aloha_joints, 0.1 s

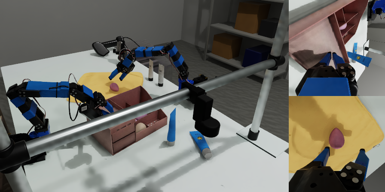R joints 50 35 -26 50 59, 236 -81 86, 36 35 -87, -22 93 28, 55. L joints 5 -23 34 34 2, -55 60 115, -15 -69 -71, -15 -69 71, 6. Camera -674 271 554, 76 -41 -51, -47 -88 0
[0.081, -0.397, 0.590, 0.589, 0.040, 0.06, 0.878, 0.613, -0.446, 0.881, 1.027, 0.48]

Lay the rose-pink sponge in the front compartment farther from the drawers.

[0.078, -0.385, 0.606, 0.606, 0.038, 0.05, 0.898, 0.679, -0.535, 0.907, 0.999, 0.49]
